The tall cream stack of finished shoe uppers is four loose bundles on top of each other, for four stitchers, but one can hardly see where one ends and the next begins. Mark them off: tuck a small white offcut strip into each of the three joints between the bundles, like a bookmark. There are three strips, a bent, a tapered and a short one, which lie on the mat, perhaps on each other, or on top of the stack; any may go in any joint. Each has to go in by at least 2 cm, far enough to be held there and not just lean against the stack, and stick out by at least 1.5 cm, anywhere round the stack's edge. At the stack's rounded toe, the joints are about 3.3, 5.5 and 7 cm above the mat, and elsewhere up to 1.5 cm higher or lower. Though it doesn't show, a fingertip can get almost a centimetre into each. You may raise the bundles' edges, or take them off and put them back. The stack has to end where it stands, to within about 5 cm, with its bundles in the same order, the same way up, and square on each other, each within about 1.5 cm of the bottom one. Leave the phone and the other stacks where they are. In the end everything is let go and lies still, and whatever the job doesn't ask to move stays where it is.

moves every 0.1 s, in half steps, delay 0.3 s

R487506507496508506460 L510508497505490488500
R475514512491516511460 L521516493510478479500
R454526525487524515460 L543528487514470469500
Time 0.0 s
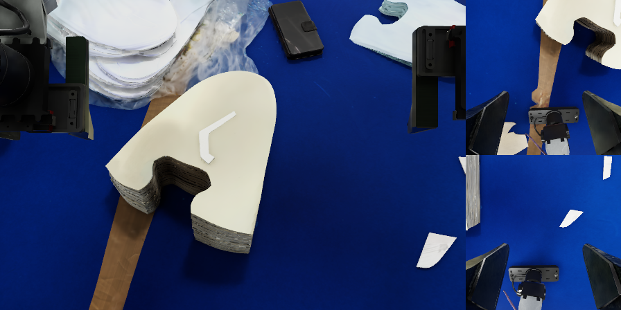C560 R559604318502587548600500496087 L443605319504590544600498497087

R436532532487528517483 L559522484523466463500
R448520522491524513490 L551504494524474472500
R450520527493524512500 L548498503524476472500
R448526532493526510500 L549502509522478471500
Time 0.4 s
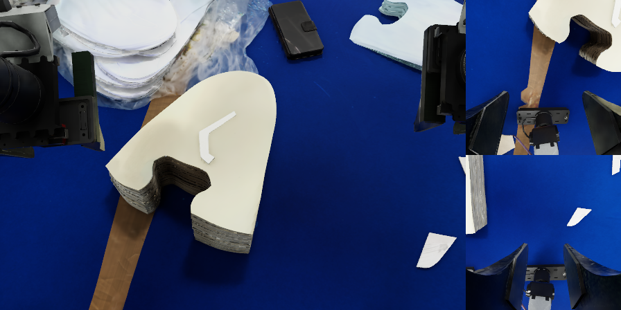C560 R554607320500590544599504491037 L445612317506590543599490506087

R433534541491524509500 L556516502518478469500
R447528534495520508500 L546504501516484477500
R451528535495522508500 L544498503518484475500
R447528536495524508500 L546500505518482473500
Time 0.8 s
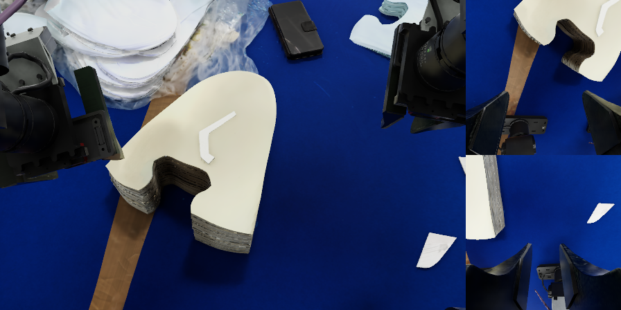C560 R545611324499592539598509481032 L451616314510586550596478519087

R431538543491524509500 L552512498516480469500
R445532536493518508500 L544502501516486475500
R449524539497522508500 L544498503516486475500
R445518540499524508500 L546502503518484473500
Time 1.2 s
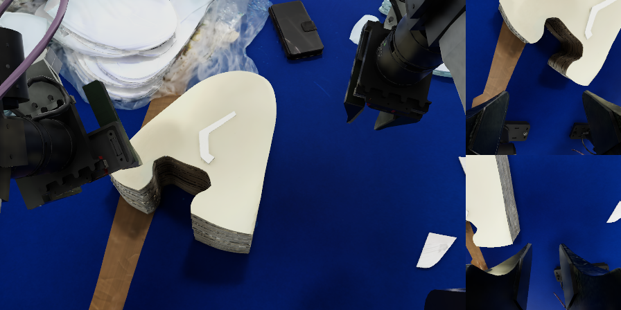C560 R536616329499593536596512473032 L456620312513583554591468527087

R431524545497524508500 L552512498516482469500
R443518538497518508500 L540500501514486475500
R445520538497520508500 L540496505516484473500
R443518540497522508500 L544500507516484471500
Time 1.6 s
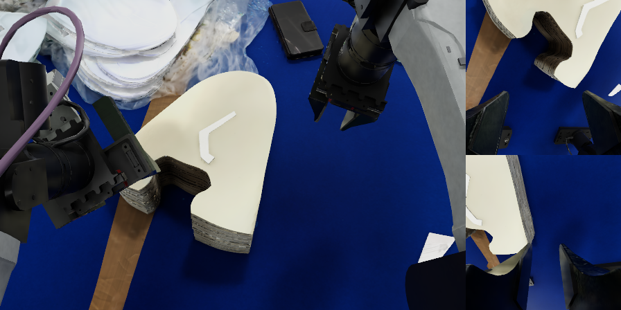C560 R527621333498595531593513465032 L462625311517580558585458533087

R429524545495524508500 L552512498514482467500
R443522534496518506500 L540498503514486475500
R446526532496520506500 L536496507516482473500
R443524534496522506500 L537500509516480471500
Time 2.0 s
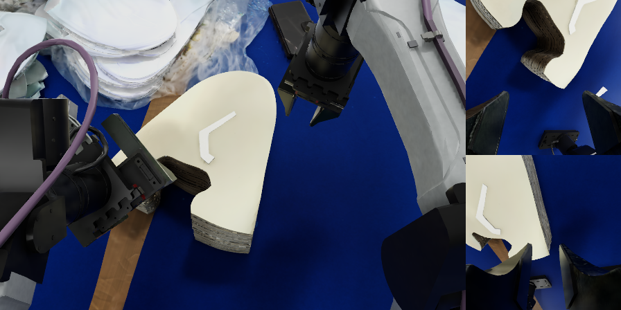C560 R518626339497596528589515457032 L468629309521576561577448538087

R429528541493522508500 L542512501514480469500
R444524530494518506500 L532498506514482477500
R446530522490518505500 L529494510514480475500
R444530522490520505500 L531498512514480473500
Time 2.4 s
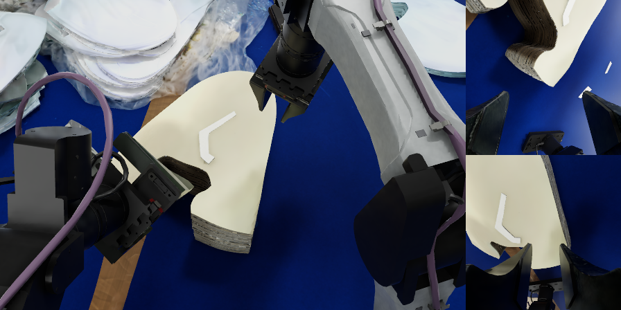C560 R511630344497597526585516450032 L473632307525572564568440541087

R432536527487522507500 L538510505514478469500
R447534508486516505500 L528500508514482475500
R452542501480522505500 L535500510514478467500
R454542499478526504500 L541506513517474461500
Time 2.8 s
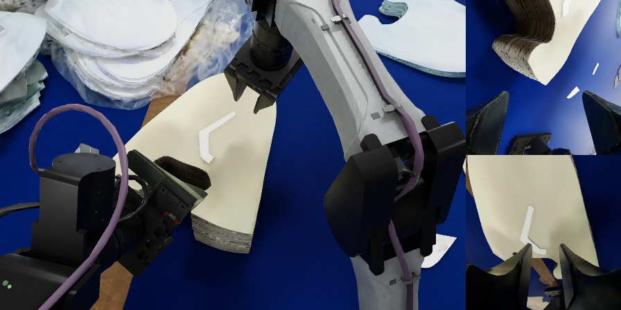C560 R500635353495596526580519443032 L479638305529568567557431545087

R462534499482522505500 L537506509514478467500
R473540482478520504500 L535500512514476465500
R486534469476520504500 L531488522517474463500
R492530471477520506500 L533496518515476463500
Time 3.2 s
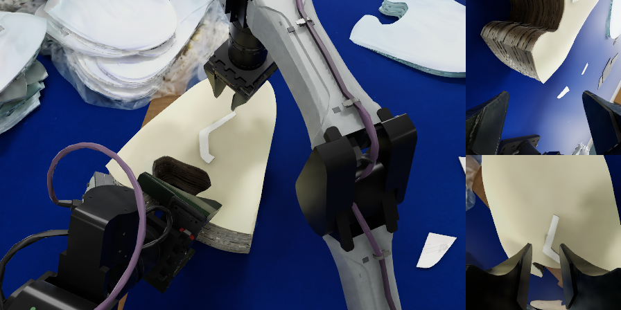C560 R492641358495597524573520435032 L485644302533564569546425548087

R494532472478516504500 L525490518514480469500
R494524475482510503500 L520476529516484475500
R493510483488506503500 L518470535515486481500
R495510484490504503500 L516474535513490487500
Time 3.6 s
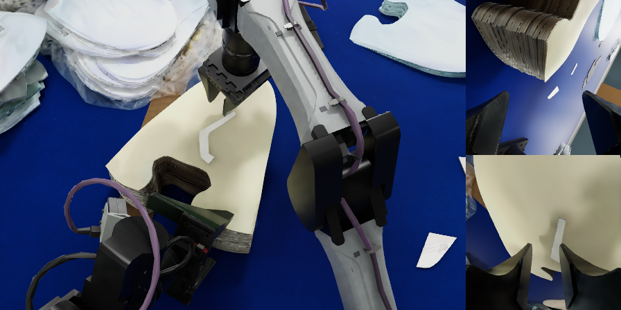C560 R490646358496598519567517428032 L490649301535559572532419550087

R495510484490502503500 L516484529511494491500
R495510484490502503500 L514486525511496493500
R495508484490502503500 L514482525511496493500
R497506486492502501500 L514478527511498493500
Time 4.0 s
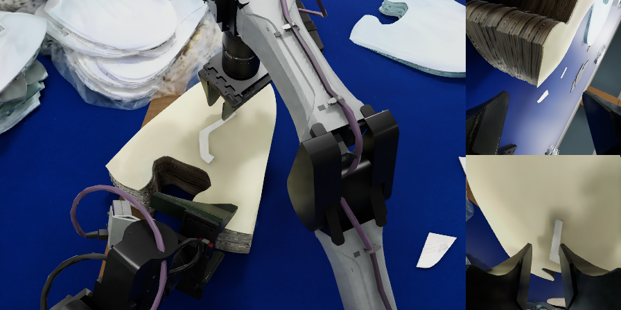C560 R490646357496598517565516425032 L492649303535555576525417549087

R499506488492500499500 L512478525511498493500
R501508488492500499500 L509474519511498493500
R503508490494500498500 L507470515511498493500
R502502494 L507472513511498493500
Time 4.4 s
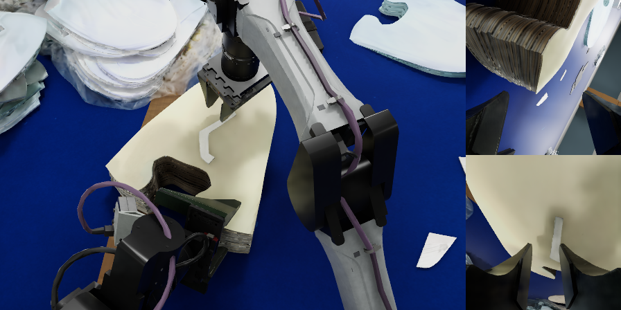C560 R489647356494599515564516425032 L493651306535556576524417550087

R502500498 L505474512511498493500
L505472512511498493500
L503478510508498495500
L502486506
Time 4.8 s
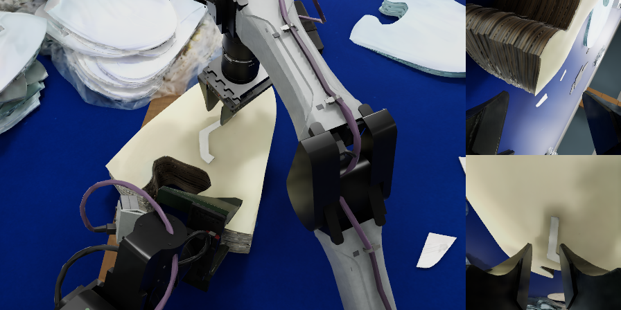C560 R489648355494599513564513424032 L494650307535555576524416549087

R500498504 L500492506
R500496504 L500494504
R500496504 L500496502
R500496504
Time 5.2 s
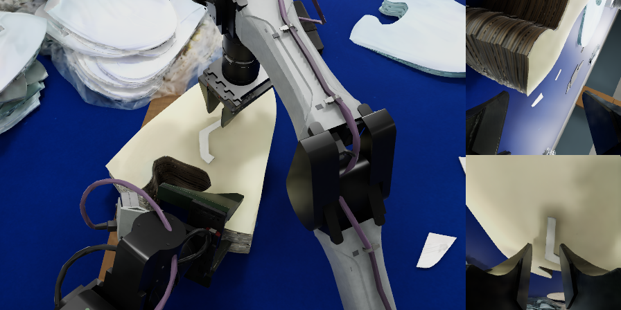C560 R489648355495599511564512424032 L495649308536552578522415547087

R500498504
hold
hold
hold
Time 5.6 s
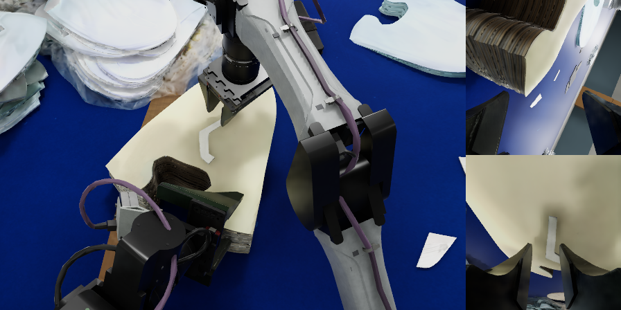C560 R489648355494599512564513424032 L495648308536551578522414547087

R499504492 L502498502
R497508484500502502500 L504500504502500498500
R497506484 L504498504
R492490495510504505500 L506496506
R492492499510504505500 L504500504
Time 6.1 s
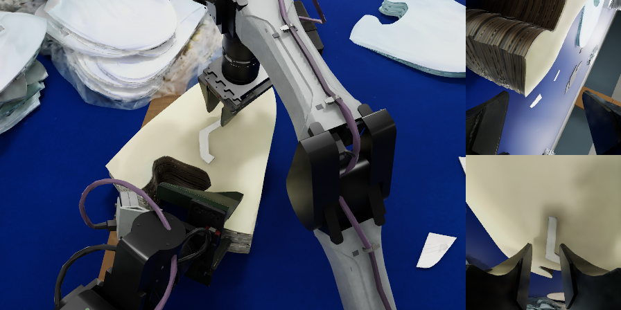C560 R489648355495599512564513424032 L494648308536551578522414547087

R492500503508504503500 L504502504502502498500
R490502503508502503500 L506502504
R490508503506500502500 L508502505504502498500
R490510501 L510506503504504498500
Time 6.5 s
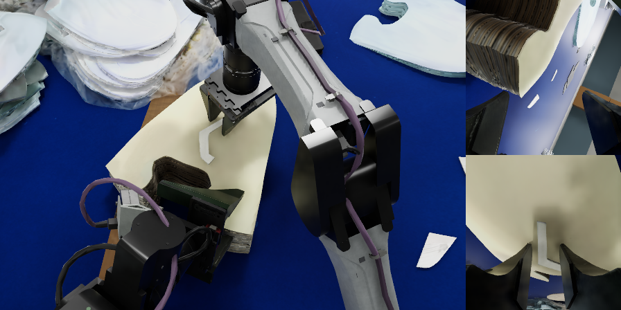C560 R490651352495599509562510422032 L495647309536550579520413545087

R490512501 L508508503
R490512501 L504510500
R490512501 L502514498
R490512501 L500516496
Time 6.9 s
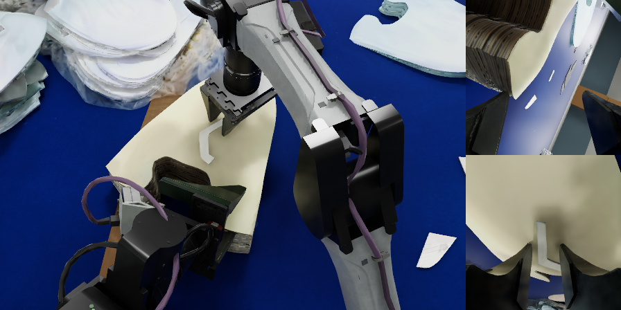C560 R490652352495599510562511422032 L496646310537548580519412544087

R490512501 L498518494
R490510501 L498518494
R490512501 L498518494
R490510501 L500514494
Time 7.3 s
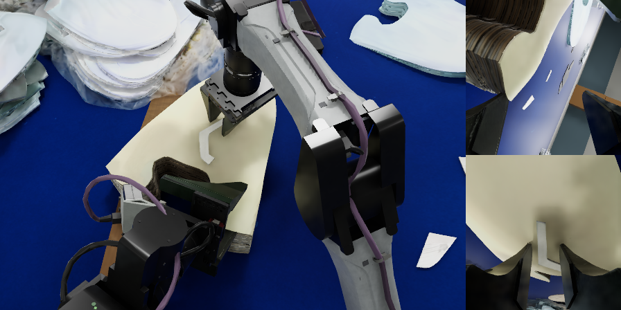C560 R490652352495599511562511422032 L496645311537546581518411542087

R490512501 L502506496
R490510501 L502502496
R490510501
R490512501
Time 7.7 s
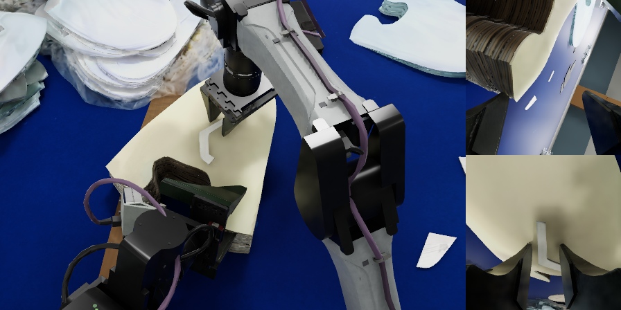C560 R490652352495599511562511422032 L496647310537547580519412543087

R490510501
R490510501504500502469 L502504498
R490510501504500502469 L502508500
R492512499502500500484 L504508502
R492514499500498500492 L504508506498500500500
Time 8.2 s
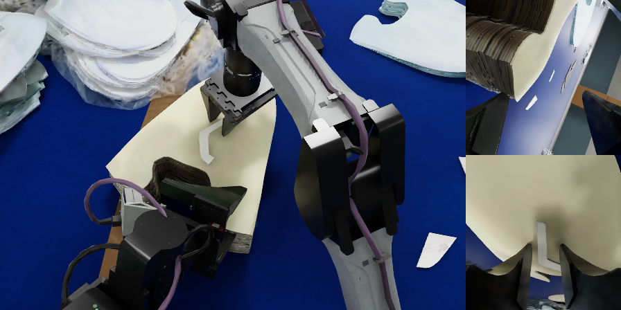C560 R490652352495599511562511422032 L496648310537547580519412543087

R492512499500498500492 L505500508
R492512499500498500492 L505496508
R492512499 L507490509
R492512501 L507486509504500496500
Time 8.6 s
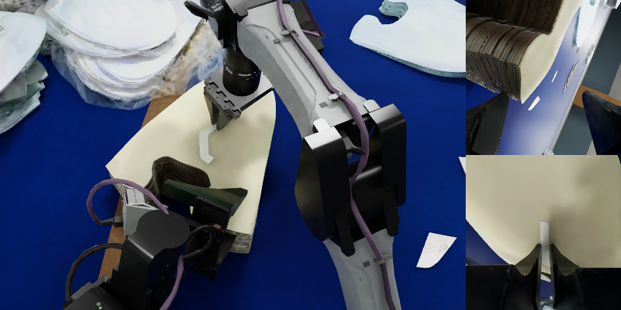C560 R489651353494599512561513422009 L496650310537549579521413544087

R492512501 L507484511506500494500
R492512501 L505486508504500496500
R492512501 L506488506
R492512501 L504488506
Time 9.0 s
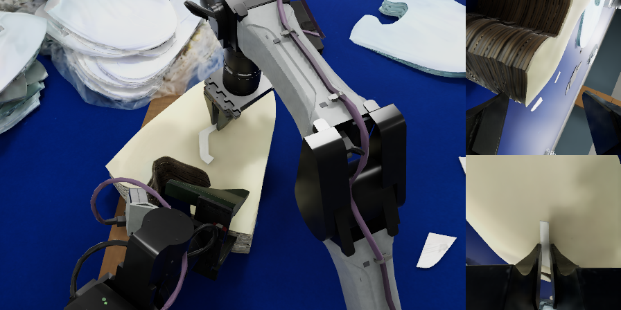C560 R489651353494599512561513422009 L497651311536550578522414546087

R492512501 L504486506
R492512501 L504486506
R492512501 L504488504
R492512501 L504488504
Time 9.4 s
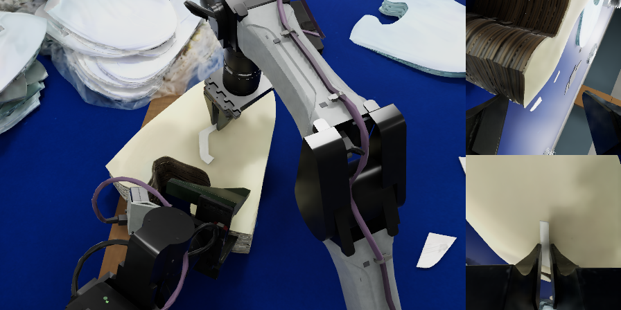C560 R489651353494599512561513422009 L497651311537550578521413545087

R492512501 L504488504
R492512501 L504488504
R492512501 L504488504
R492512501 L504488504
R492512501 L504488504
R492512501 L504488504
R492512501 L502488504
R492512499 L502490504
R492512499 L502490504
R492512499 L504490504
R492512499 L502490504
R492512499 L502490504
R492512499 L502492502
R492512499 L502492502
R492512499 L502494502
R492512497 L500494502
R492512497 L500494502
R492512497 L502494502
R492512497 L502494500
R494500498 L498496498
R498486496 L494498494500500500500
R511466489496512500492 L493500489
R523452482490526501492 L489508485496500504500
R549468465486534501492 L487522481492500505500
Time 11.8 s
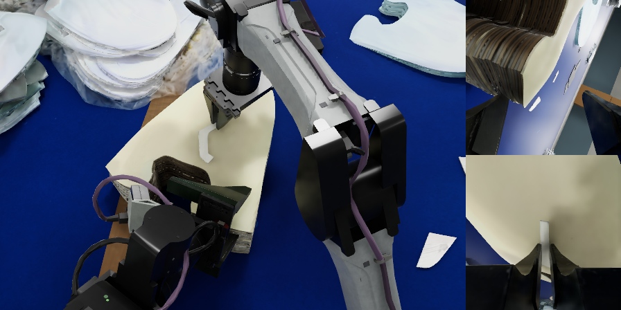C560 R489651353494599512561514422009 L498650312537549579521413545087

R569486453486536501492 L483532479489500507500
R584496448488536499492 L484540477489500507500
R585488460496536502492 L484542477489500507500
R578492473504534504492 L482546477489498507500
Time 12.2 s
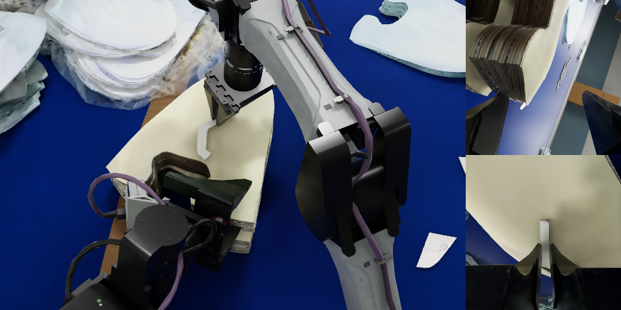C560 R491648350495600509554510416009 L498645312539543581518410539087

R570500477506532504492 L482556475487498509500
R572506477506532504492 L480562475487500509500
R572508477506534504492 L478570474485498511500
R568508477506532502492 L478578472483498511500
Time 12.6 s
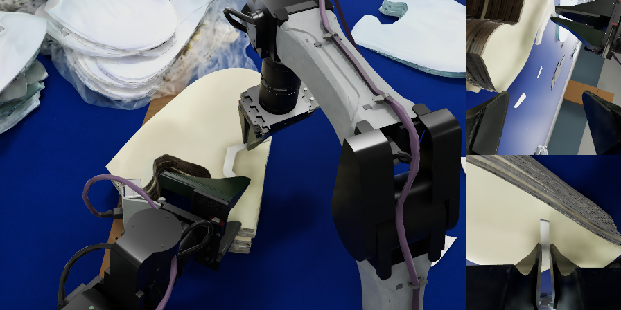C560 R503651342498600499541500409009 L498641311541539583515408536087

R568510475506534502492 L482584477479498515500
R566510475506532502492 L483588479477498516500
R564512474506530502492 L485590483475498518500
R547504485508522501492 L485586483477498516500
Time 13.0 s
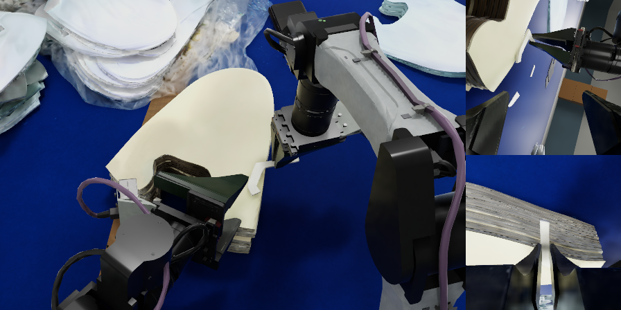C560 R515655335499600495526496403009 L497637311542534584512406532087

R539502489508522501492 L485584485477498516500
R533500490506522500492 L485582485477498516500
R537502487504524500492 L487582485477498516500
R535502486504522498492 L487578485477500516500
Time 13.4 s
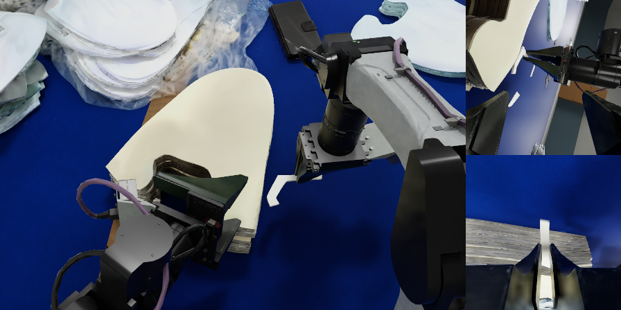C560 R525660330499600493511493401009 L497638311542534584512406532087

R529500488506518498492 L487574485479498517500
R519494493506512498492 L487570485479498515500
R508490497508508501492 L489566487479498515500
R500490498508506501492 L487564489479498515500
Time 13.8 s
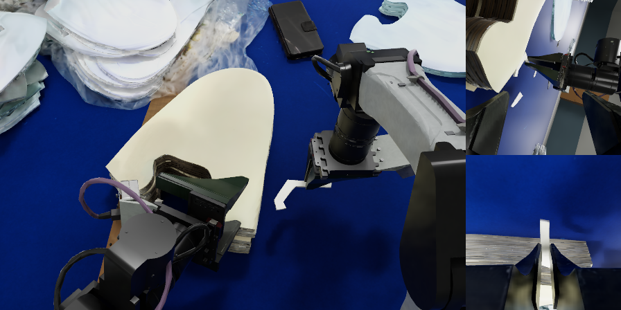C560 R529662328498600491502491400009 L497639311541536584513407533087

R494490496508506501492 L489558489481498513500
R494490496508504501492 L489550489483500511500
R498490496508504501492 L493546489483500511500
R498488496508502501492 L493544491485500511500
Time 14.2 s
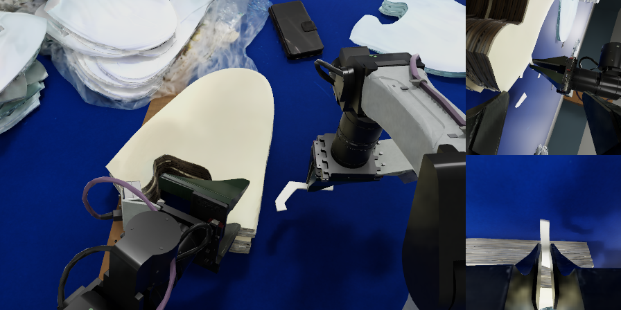C560 R529662327498600491498491400009 L497642311541539583515408536087

R498488496506502500492 L493542491485500511500
R498488496506500500492 L495536492487500511500
R498488496506500500492 L495532492487500509500
R498490496506500500492 L495528492489500509500
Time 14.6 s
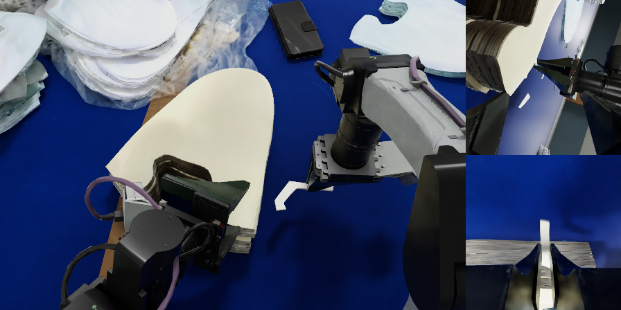C560 R529663327498600491496491400009 L497644311540542582517409538087

R500494498 L492526493489500507500
L493526491489500507500
L493528491489500507500
L493524491489500507500
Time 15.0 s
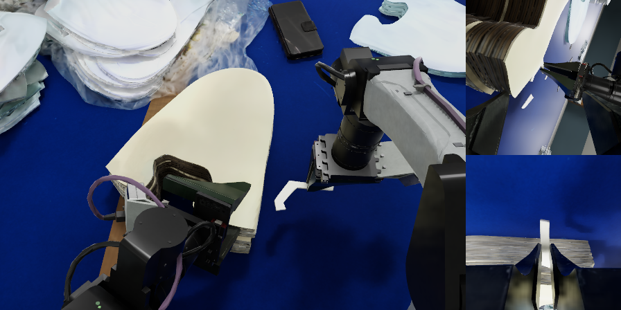C560 R529661327498600494496494400009 L498646311539544581518410540087

L494520494492500505500
L496514496496500504500
L498506498
hold
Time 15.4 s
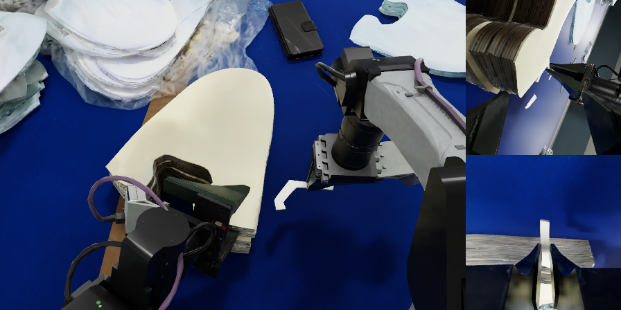C560 R529661327498600495496494400009 L497648311538547579520412543087

hold
hold
hold
L502500502
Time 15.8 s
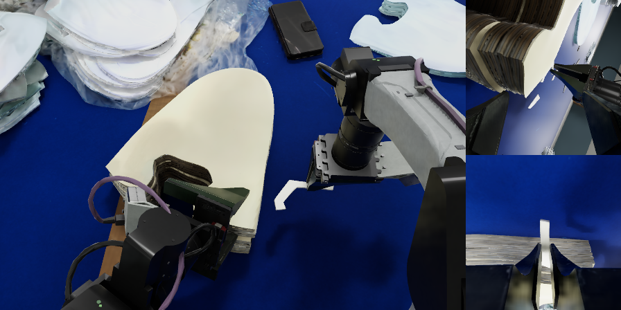C560 R529661327498600495496494400009 L497649310538549578521413545087

L504500504
L505500508
L507496511
L509490513
L509484515506500494500
L511478515508500495500
L511472517511500493500
L509472515511500493500
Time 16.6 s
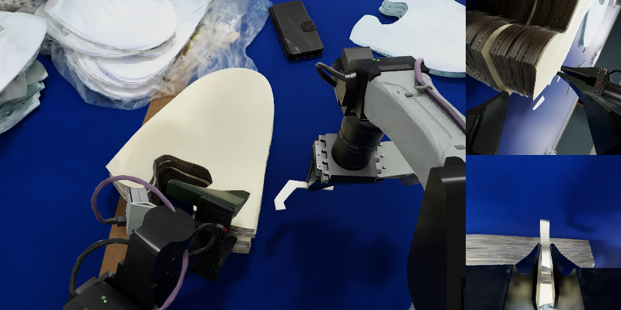C560 R529661327498600495496494400009 L497652310536553577523415548087

L509474515511500493500
L509474513511500493500
L507474513511500493500
L507478511508500495500
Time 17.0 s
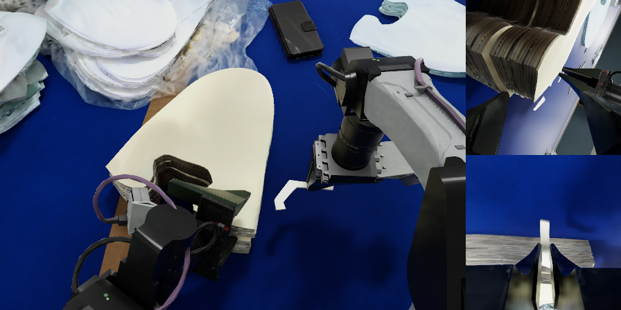C560 R529661327498600495496494400009 L497652311536553577523415548087

L505486508504500496500
L502492504
L500498502
hold
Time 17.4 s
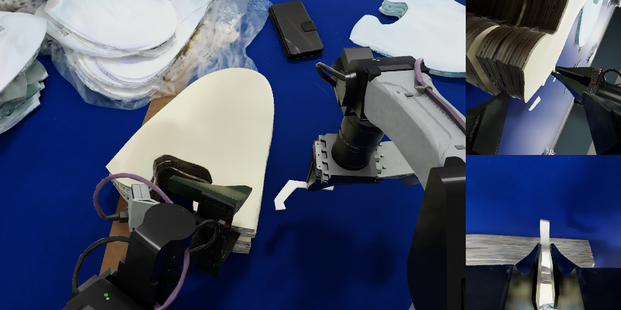C560 R529661327498600495496494400009 L498650312538550578521413545087

hold
hold
L502500500
L502500502
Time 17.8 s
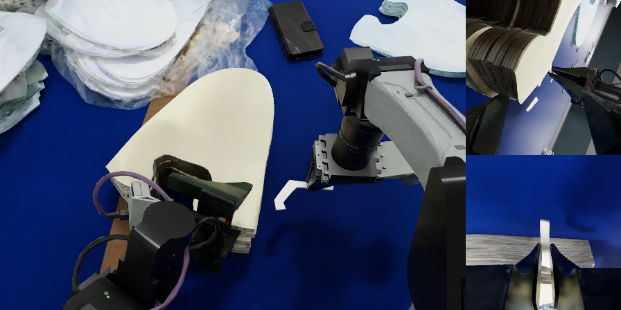C560 R529661327498600495496494400009 L498649312538549579520413544087

L504500504
L504502506498500502500
L506500506
L506498506
L506498506498500502500
L504500506
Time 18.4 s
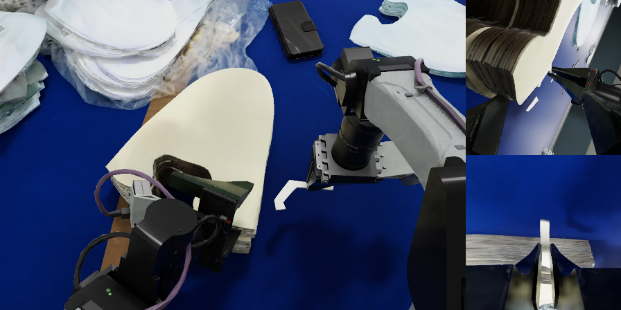C560 R529661327498600495496494400009 L499649313538549578521413545087

L504502504
L502504500
L500504500
hold
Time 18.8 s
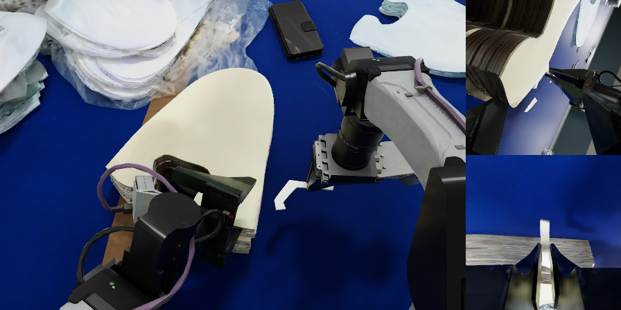C560 R529661327498600495496494400009 L499648314538550578521413545087

hold
L500504500
L500504498
hold
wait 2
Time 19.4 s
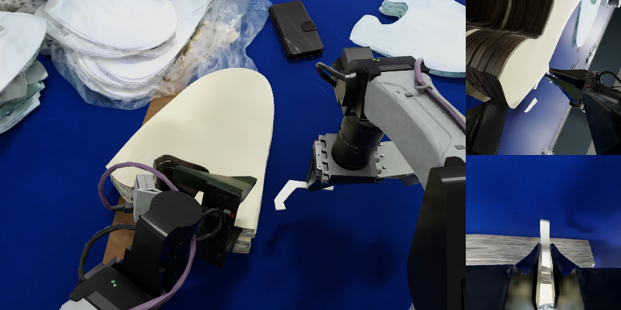C560 R529661327498600495496494400009 L500648314537550578521413545087

L500492500502500500500
L502484502504500496500
L502482502506500496500
L500482500506500496500
L500480500506500496500
L500480500506500496500
L500480500506500496500
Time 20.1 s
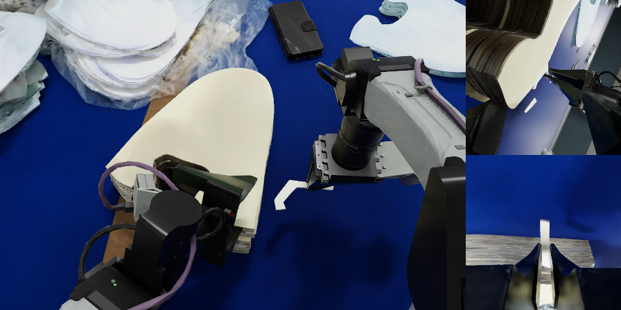C560 R529661327498600495496494400009 L500648315538550578521413545087

L500482500506500496500
L500480500506500496500
L500480500506500496500
L500480500506500496500
